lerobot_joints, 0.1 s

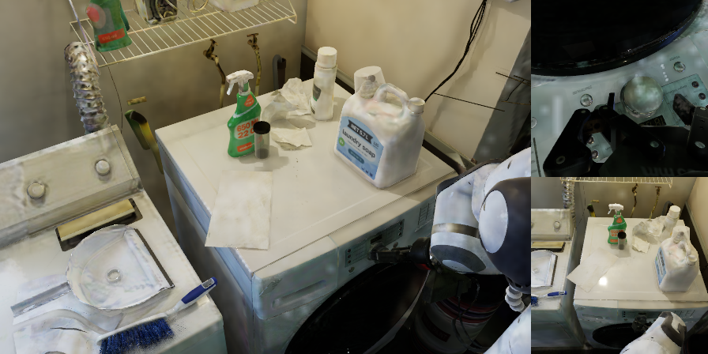R joints 8 -3 -36 -156 98 143 -116, 430 -129 21, 65 32 -69, -10 93 35, 78. Camera -90 392 925, 68 -25 -69, -35 -94 0
{"j1.pos": 7.7, "j2.pos": -3.4, "j3.pos": -36.1, "j4.pos": -156.1, "j5.pos": 97.8, "j6.pos": 143.4, "j7.pos": -116.2, "grip.pos": 88}

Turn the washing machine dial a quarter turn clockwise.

{"j1.pos": 8.4, "j2.pos": -1.3, "j3.pos": -35.8, "j4.pos": -155.4, "j5.pos": 101.1, "j6.pos": 142.5, "j7.pos": -118.6, "grip.pos": 89}
